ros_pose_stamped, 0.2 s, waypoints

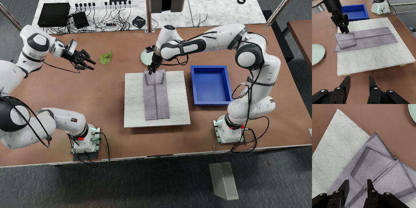R 374 14 193, -20 31 -93, 61 -70 -37, 36. L 339 384 357, -15 -71 -69, -98 21 0, 37. Camera -286 29 1193, 38 -2 -93, -7 -100 0
right_pose: {position: {x: 0.3737, y: 0.0136, z: 0.1931}, orientation: {x: -0.921, y: -0.339, z: 0.043, w: 0.185}}
right_gripper: {position: 0.0364}
left_pose: {position: {x: 0.3392, y: 0.3836, z: 0.3574}, orientation: {x: 0.577, y: -0.714, z: 0.250, w: 0.307}}
left_gripper: {position: 0.0365}

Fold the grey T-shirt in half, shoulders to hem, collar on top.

right_pose: {position: {x: 0.4149, y: 0.0334, z: 0.1844}, orientation: {x: -0.903, y: -0.406, z: 0.040, w: 0.134}}
right_gripper: {position: 0.0311}
left_pose: {position: {x: 0.3394, y: 0.3832, z: 0.3571}, orientation: {x: 0.577, y: -0.714, z: 0.250, w: 0.308}}
left_gripper: {position: 0.0362}
